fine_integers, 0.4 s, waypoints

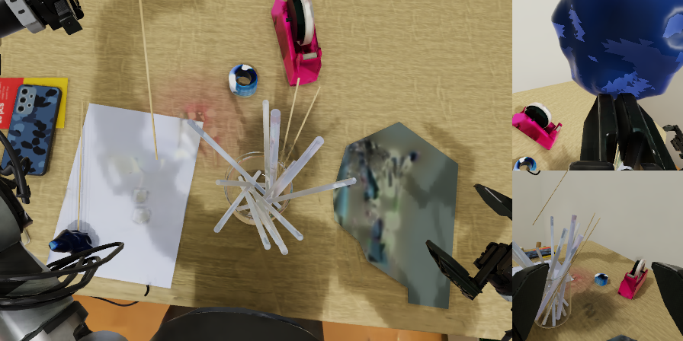R 212 -227 269, 58 81 10, 81 -59 7, 82. L 385 141 423, 59 -81 -1, -69 -51 51, 2. Camera 149 19 701, 20 -1 -98, 12 -99 4
21234,-22679,26946,-15394,-8614,-17669,8180,38499,14102,42343,17029,-3551,12730,231

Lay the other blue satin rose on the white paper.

21262,-22680,26929,-15389,-8609,-17674,8180,42656,18273,29553,22078,-553,11999,0
